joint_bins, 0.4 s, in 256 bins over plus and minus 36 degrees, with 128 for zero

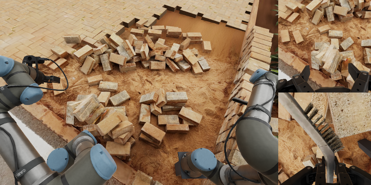R joints -129 -87 -100 -85 102 -287, 305 -749 583, 8 16 -98, -92 39 -1, 20. L joints -45 -54 -111 -85 71 41, 375 455 716, 49 -1 -87, 1 -100 2, 88. Camera -140 -28 1360, 57 -2 -82, -1 -100 1

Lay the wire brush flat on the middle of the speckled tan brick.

114 128 138 119 129 125 1 128 128 128 128 128 128 255
